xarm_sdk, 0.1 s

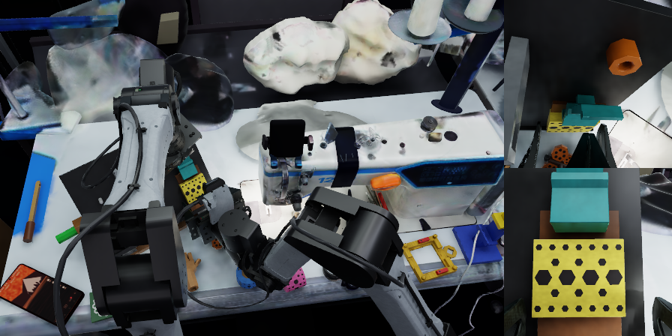R 382 155 54, 88 44 -18, 44 -90 1, 84. L 416 190 167, 34 -7 -94, 56 -79 26, 0. Camera -95 109 820, 58 -7 -81, -13 -99 0
right.set_servo_cartesian([381.9, 154.8, 53.9, 176.2, -79.4, 30.2])
right.set_gripper_position(730)
left.set_servo_cartesian([415.9, 190.0, 166.8, 164.5, -13.5, 38.9])
left.set_gripper_position(0)

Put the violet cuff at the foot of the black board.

right.set_servo_cartesian([359.1, 144.9, 71.1, 182.5, -80.6, 22.9])
right.set_gripper_position(739)
left.set_servo_cartesian([408.9, 191.6, 195.6, 163.6, -14.0, 38.8])
